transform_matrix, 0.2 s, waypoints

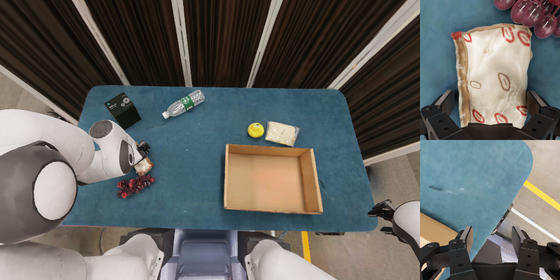R 156 -561 206, 0 0 -100, -83 -55 0, 46. L 384 326 13, 0 0 -100, -68 73 0, 85. Camera 162 -10 865, 36 1 -93, 4 -100 1
right matrix: 0.551 -0.834 -0.003 0.156 -0.834 -0.551 0.003 -0.561 -0.005 0.001 -1.000 0.206; gripper: 0.046
left matrix: -0.735 -0.678 -0.003 0.384 -0.678 0.735 0.001 0.326 0.001 0.002 -1.000 0.013; gripper: 0.085

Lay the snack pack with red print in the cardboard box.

right matrix: 0.551 -0.835 -0.003 0.156 -0.835 -0.551 0.004 -0.561 -0.005 0.000 -1.000 0.206
left matrix: -0.734 -0.679 0.002 0.384 -0.679 0.734 0.002 0.325 -0.003 0.000 -1.000 0.016
